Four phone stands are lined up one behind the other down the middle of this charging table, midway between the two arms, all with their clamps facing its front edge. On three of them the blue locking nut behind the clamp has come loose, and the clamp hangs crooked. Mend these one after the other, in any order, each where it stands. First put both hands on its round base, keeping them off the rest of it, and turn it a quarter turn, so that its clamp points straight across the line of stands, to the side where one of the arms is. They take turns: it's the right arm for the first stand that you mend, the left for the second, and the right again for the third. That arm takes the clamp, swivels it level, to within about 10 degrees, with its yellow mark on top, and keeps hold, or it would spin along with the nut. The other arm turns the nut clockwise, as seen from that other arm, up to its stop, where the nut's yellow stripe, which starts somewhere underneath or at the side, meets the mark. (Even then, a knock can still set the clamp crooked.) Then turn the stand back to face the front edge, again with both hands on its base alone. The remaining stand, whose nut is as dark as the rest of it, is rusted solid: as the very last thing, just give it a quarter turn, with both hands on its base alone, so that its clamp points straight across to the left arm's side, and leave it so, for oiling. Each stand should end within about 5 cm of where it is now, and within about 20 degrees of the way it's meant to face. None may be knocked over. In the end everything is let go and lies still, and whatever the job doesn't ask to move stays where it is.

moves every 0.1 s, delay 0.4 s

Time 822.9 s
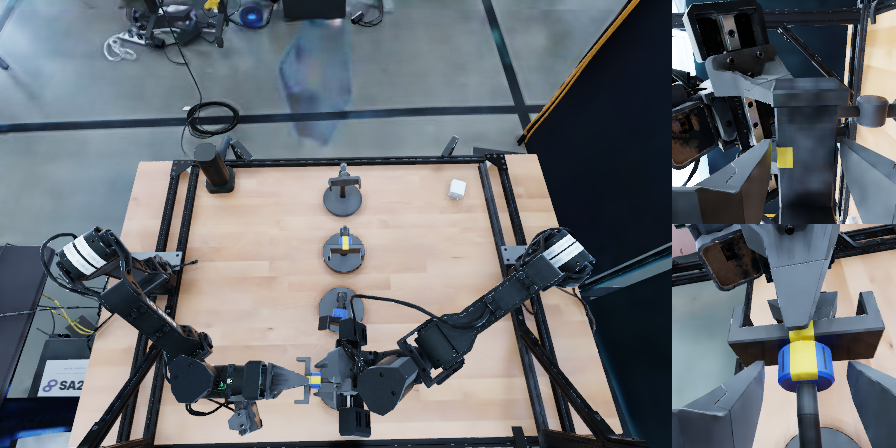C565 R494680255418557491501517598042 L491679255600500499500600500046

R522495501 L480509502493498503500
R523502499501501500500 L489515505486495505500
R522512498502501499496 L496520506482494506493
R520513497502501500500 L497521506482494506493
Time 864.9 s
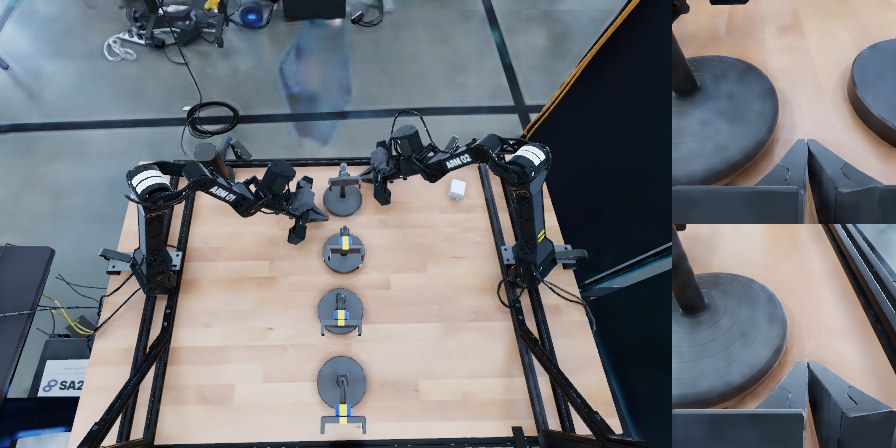C565 R519726393415552509510500599000 L498726360585551492490500400000

hold
hold
R494502499 L506501502
R488505497 L512504504
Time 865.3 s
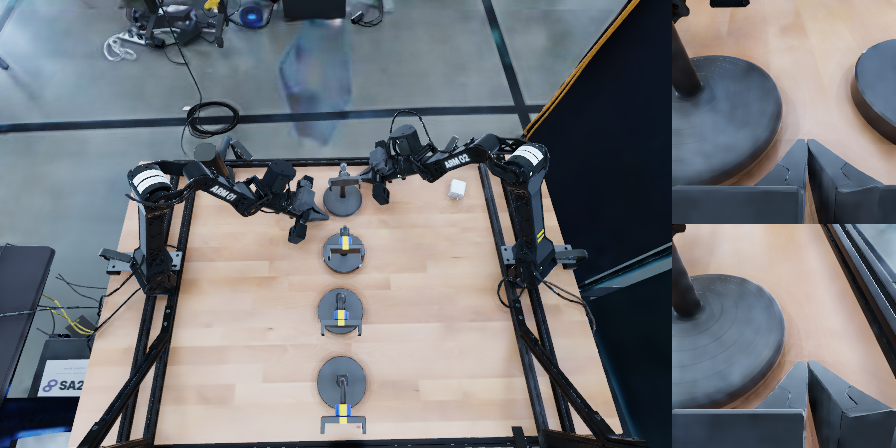C565 R519726394415552509510500599000 L498727360585551491490500400000

R488505494 L512504505
R491503493 L507504506
R494503491 L503502509
R496504488 L501500509
R502503490499503501500 L496500509501503500500
R507504490499504501500 L491501509501505500500
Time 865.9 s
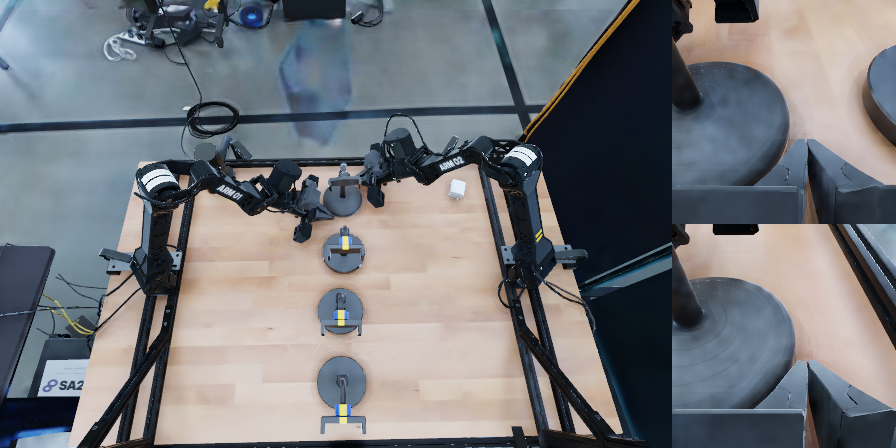C565 R515728392415552509510500599000 L502728362585551491490500401000

R509504488499505500500 L490500510501505500500
R508503488499505500500 L491501509501505501500
R506502488499504500500 L492501509501505501500
R506502488498504500500 L492501510501505500500
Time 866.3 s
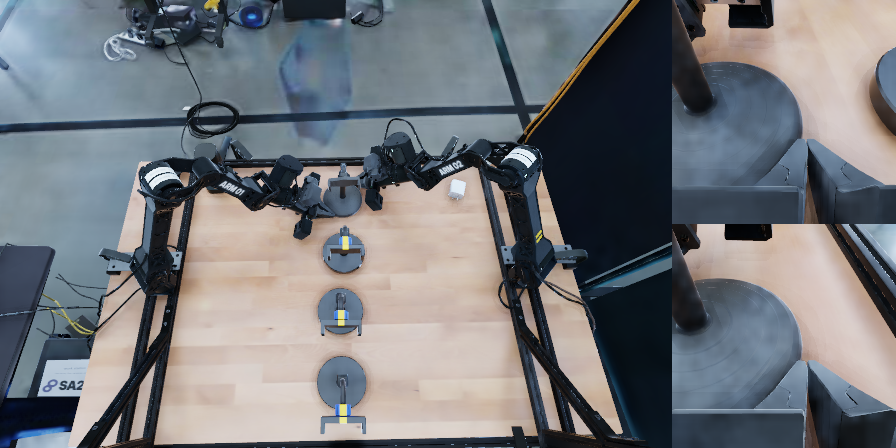C565 R515728391415551513515499599000 L501728364585551487486499401000

R506502487498505500500 L493500510501506500500
R505501487499505500500 L494501510501506500500
R504501487499505500500 L495500510501505500500
R503501487499505500500 L495501510501505500500
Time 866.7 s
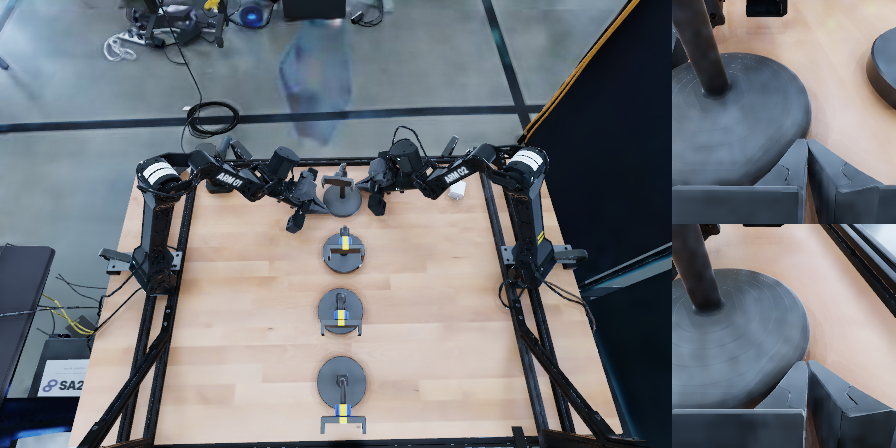C565 R519729388417551520523499597000 L498728366584551480478499403000

R503500487499505500500 L496501511501505501500
R502500486500504500500 L496500511501506500500
R502501486499504500500 L498500509501506500500
R501500487499505500500 L498501509500506500500
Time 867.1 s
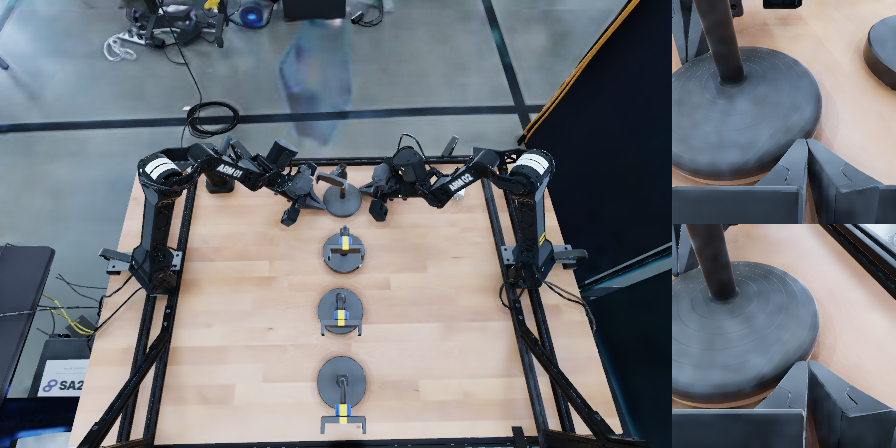C565 R521729385419552527532499595000 L495728370582551474470499405000

R503498495499503500500 L498500505500504500500
R504497501 L497499500
R504497504 L497500498
R507494502 L494495498
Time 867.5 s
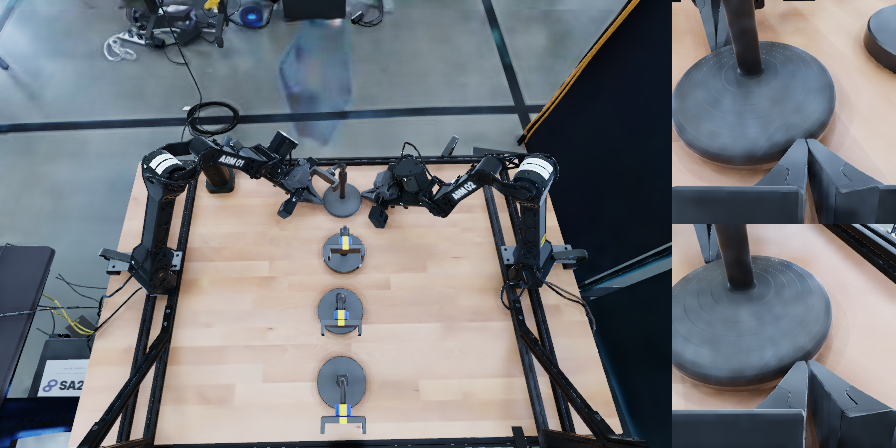C565 R523729380421552534539500592000 L494728374580551467462500407000

R510489500 L490489500
R508493499 L492492500
R503497500 L497498500
hold
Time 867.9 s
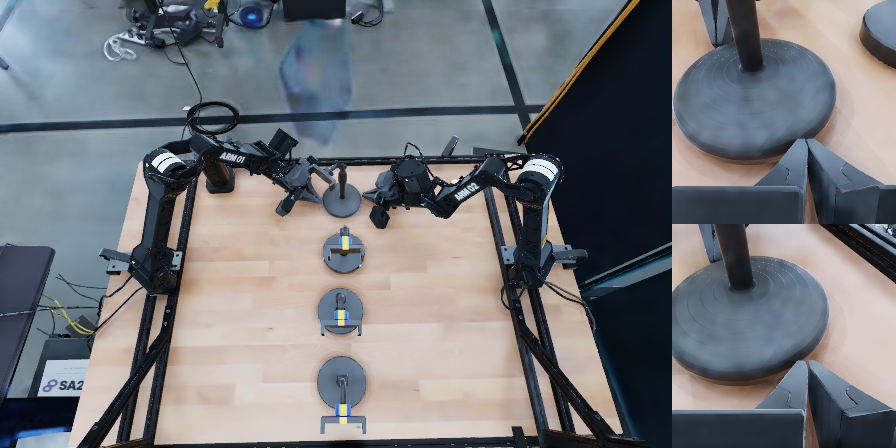C565 R524727380422552534540501592000 L493728374579551466460500408000

hold
hold
hold
hold
